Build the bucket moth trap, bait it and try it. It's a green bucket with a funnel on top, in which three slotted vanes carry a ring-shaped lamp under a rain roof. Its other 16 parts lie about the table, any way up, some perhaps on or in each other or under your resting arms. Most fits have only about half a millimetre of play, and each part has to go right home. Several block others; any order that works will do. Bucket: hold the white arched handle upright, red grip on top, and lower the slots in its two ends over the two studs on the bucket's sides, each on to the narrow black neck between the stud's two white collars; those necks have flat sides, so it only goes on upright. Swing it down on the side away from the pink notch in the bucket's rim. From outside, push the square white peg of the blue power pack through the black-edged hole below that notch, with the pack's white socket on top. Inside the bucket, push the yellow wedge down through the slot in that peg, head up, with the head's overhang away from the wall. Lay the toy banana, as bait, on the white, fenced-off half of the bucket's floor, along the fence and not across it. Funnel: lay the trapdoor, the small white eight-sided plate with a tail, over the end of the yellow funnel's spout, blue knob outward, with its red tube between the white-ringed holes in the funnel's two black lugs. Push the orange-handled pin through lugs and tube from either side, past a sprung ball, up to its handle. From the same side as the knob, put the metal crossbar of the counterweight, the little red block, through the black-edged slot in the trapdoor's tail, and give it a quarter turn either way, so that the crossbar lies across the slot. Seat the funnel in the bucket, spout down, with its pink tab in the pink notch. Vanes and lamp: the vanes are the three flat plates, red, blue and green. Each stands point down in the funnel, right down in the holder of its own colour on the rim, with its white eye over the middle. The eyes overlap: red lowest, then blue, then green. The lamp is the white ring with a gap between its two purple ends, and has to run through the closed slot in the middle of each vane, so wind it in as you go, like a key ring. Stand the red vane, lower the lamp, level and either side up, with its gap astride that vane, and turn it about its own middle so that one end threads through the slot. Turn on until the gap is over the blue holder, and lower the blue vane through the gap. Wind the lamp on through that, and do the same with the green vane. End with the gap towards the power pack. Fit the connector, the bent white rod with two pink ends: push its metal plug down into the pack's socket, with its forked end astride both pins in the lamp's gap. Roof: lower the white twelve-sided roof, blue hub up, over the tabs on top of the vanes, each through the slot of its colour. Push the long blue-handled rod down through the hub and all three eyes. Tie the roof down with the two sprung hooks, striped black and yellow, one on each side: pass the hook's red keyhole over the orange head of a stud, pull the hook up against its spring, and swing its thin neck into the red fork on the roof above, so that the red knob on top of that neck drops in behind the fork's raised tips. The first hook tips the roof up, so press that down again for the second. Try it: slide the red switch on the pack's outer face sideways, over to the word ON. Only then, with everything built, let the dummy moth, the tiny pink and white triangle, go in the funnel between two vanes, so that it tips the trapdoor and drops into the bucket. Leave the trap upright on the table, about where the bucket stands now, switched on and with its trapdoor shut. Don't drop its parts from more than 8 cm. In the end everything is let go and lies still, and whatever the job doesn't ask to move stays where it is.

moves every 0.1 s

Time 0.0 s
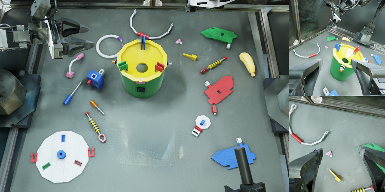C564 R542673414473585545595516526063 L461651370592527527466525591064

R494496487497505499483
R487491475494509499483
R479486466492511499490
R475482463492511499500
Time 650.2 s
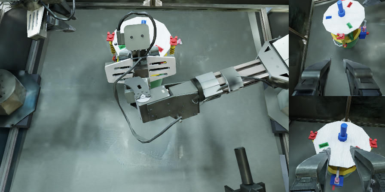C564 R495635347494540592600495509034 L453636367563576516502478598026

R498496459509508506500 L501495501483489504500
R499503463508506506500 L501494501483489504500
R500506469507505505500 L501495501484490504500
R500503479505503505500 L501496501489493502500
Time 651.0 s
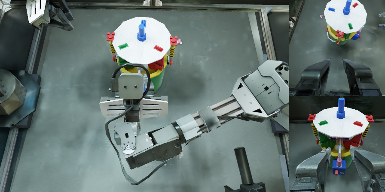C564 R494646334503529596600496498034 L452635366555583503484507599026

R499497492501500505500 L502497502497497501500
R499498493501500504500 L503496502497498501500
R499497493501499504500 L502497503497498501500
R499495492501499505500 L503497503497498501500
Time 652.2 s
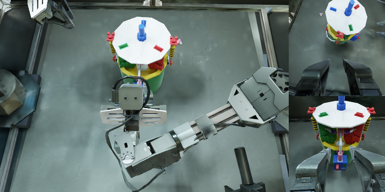C564 R493651331503527596600497498034 L453634367554584500480513597026

R500490498500500503500
R500491500
R500493501
R501495501
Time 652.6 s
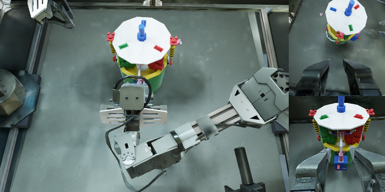C564 R493649331502527596600499498034 L453634367554584500480513597026

R500498501
hold
hold
hold
R500515499 L499500500495498501500
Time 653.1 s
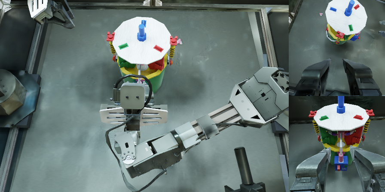C564 R493648331502528596600500498034 L453634367554584500480513597026

R499530497 L498499499491495502500
R499543496501500499500 L497498499488493503500
R499551497 L498497498487493503500
R500554498502500497500 L498497498487493503500
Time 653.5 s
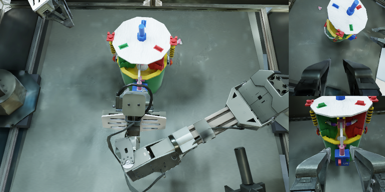C564 R493659330502528596600503497034 L452634367551586492471525592026

R501554498502500497500 L498497498487494503500
R501540498502500497500 L499497498492496502500
R502537501501500496500 L499497498491496502500
R502535503501500497500 L498497497489496502500
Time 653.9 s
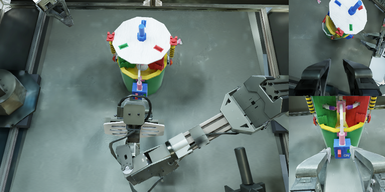C564 R492669330502527596600503497034 L452633366548586485465535587026

R503536505501500497500 L498497498488495502500
R503530505501501497500 L498497499491496502500
R503525508501501497500 L499497498491496502500
R503522511501501497500 L499497497489496503500
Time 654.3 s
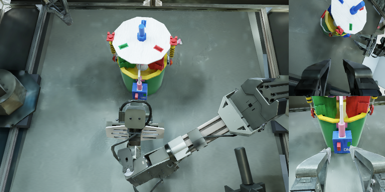C564 R493676330502527596600503498034 L451632366546586477458544580026

R504520512501501497500 L498498497489496503500
R504518513501501497500 L498498498491497502500
R503515513 L499497497491497502500
R503512512 L499495497490497502500
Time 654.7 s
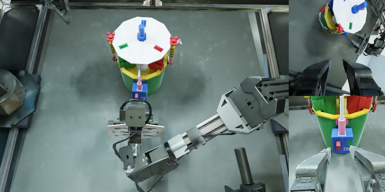C564 R493679333502527596600501498034 L451632366545584470453550573026

R504510513 L498495498489496502500
R504508513 L498496498490497502500
R503504510 L498497498493498501500
R502504507 L499497498497500500500
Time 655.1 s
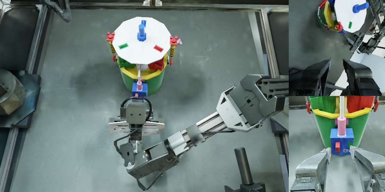C564 R493681335502526596600500498034 L450631365543582463448556565026

R502503505 L500497498
R503503504 L500498498
R502503504 L500498498
R502503504 L500498498
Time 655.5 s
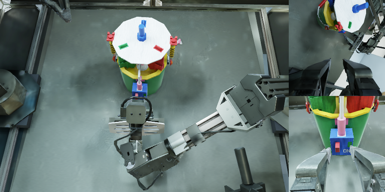C564 R494681336502526596600500498034 L450631365543582462449557564026

R502502504 L499499498
R502502503
hold
hold
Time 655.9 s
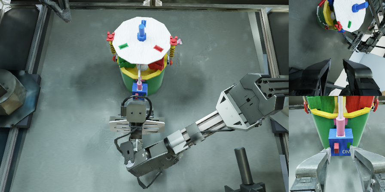C564 R494682337503526596600500497034 L450631365543582462449557564026

hold
R502500500
R505499500
R506499498
R506499498
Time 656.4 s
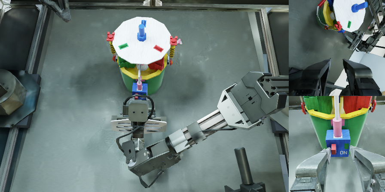C564 R496682337504526596600500496034 L450630365544582462449557564026

R506500499500501501500
R506500497
R507500496
R508500497
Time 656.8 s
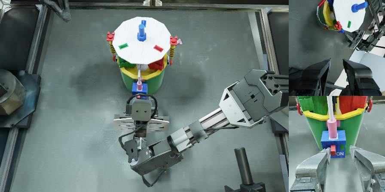C564 R498682338505526596600501495034 L450630365544582462449557564026

R508500495
R507500495
R504500495
R502501495
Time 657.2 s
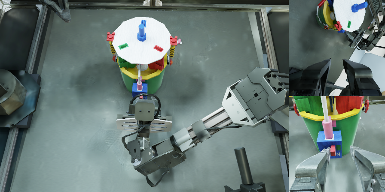C564 R499681338504526596600501495034 L450630365544582462449557564026

R502500496
R502500495
R502500495
R501501496
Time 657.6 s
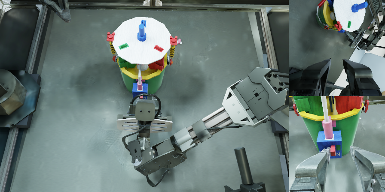C564 R500681337504526596600501495035 L450630365544582462449557564026

R501500496
R501501497
R501500496
R500501498
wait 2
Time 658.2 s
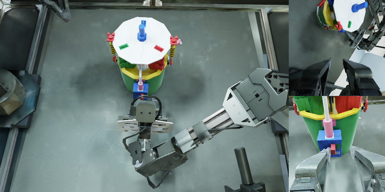C564 R500681337504526596600501495035 L450630365544582462449557564026

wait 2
R496499494
R491498488501501499500
R493497484501500499500
R497498486500499499500
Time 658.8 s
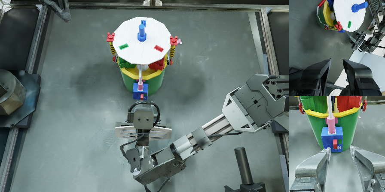C564 R498680331504526596600500496035 L450630365544582462449557564026

R508497494496497497508
R517497500493494495508
R527492509490491493500
R532490515488489493500
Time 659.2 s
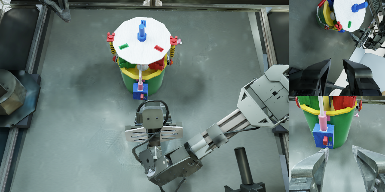C564 R506678330497534594600493506042 L450630365544582462449557564026

R526493513491492495500
R525497519491492494500
R527501524489490492500
R521501522491492494500
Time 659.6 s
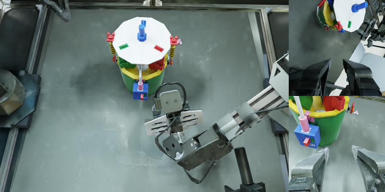C564 R515676333489545589598488518042 L450630365544582462449557564026

R520505526491492494500
R524508531490492492500
R521507531491493493500
R521509533491493493500
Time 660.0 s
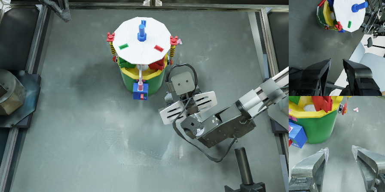C564 R523677340482557580593483533042 L450630365544582462449557564026

R523512534490492492500
R521512532491493493500
R521512534491493493500
R522514534490491492500
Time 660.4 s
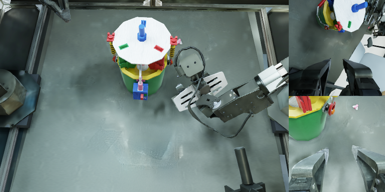C564 R531679349477567571586480546042 L450630365544582462449557564026

R521514532491493492500
R521514534491493492500
R523516535490492492500
R520515533491493493500
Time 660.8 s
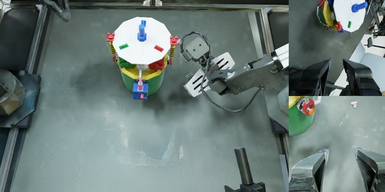C564 R539681360476576560578479559042 L450630365544582462449557564026

R521515535490494492500
R522516535489492491500
R520515532490495492500
R518515534489495492500
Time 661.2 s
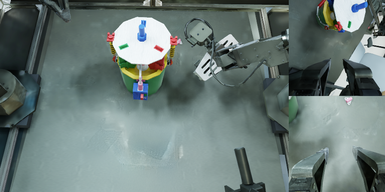C564 R546684370477585548568479570042 L450630365544582462449557564026

R517515534488492490500
R513514539486491491500
R507511540486492492500
R494509541485492493500
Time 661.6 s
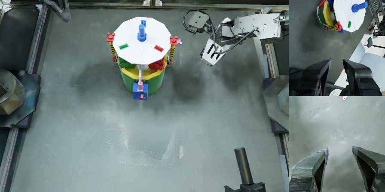C564 R551687380482592534554480581042 L450630365544582462449557564026

R486508541484492493500
R477505539484493493500
R472503536485493493500
R475503528489495495500
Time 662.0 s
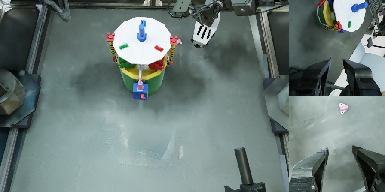C564 R544688393489598514539491592042 L450630365544582462449557564026

R474504527490494495500
R473506528490494495500
R475506528490495495500
R479509525492497496500
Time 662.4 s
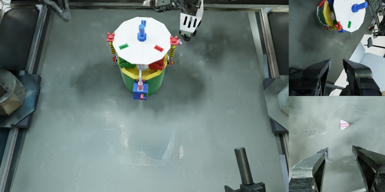C564 R535688399496600502528499596042 L450630365544582462449557564026

R483511521494498497500
R487511518496499498500
R492513515
R496514513
